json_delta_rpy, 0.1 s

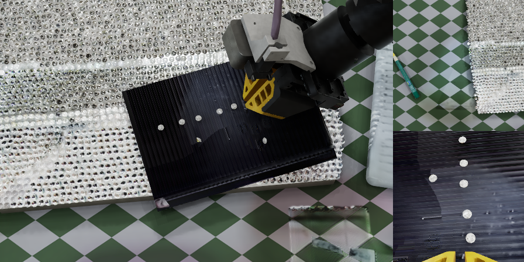R 315 -48 55, -22 69 -69, 97 25 -6, 4. L 267 279 318, 46 2 -89, 2 -100 -1, 94. Camera 8 5 718, 38 1 -93, 0 -100 -1

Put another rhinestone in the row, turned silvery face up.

{"right": {"position": {"x": 0.0, "y": 0.2, "z": 1.1}, "rotation": {"roll": -4.1, "pitch": -1.1, "yaw": 0.4}, "grip": 0.02}}
